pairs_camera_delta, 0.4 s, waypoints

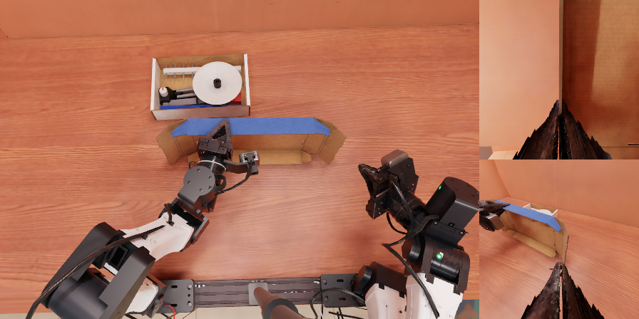R 261 22 706, -43 -61 66, 88 -46 15, 0. L -36 -75 762, 24 -90 37, 2 38 92, 2. Camera 885, -1 -33 -95

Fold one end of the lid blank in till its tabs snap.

R: rotation rx=-0.1 ry=+0.1 rz=+0.0 | L: position x=-8 y=+9 z=+9 rotation rx=-1.6 ry=-1.2 rz=-1.5 grip=-2
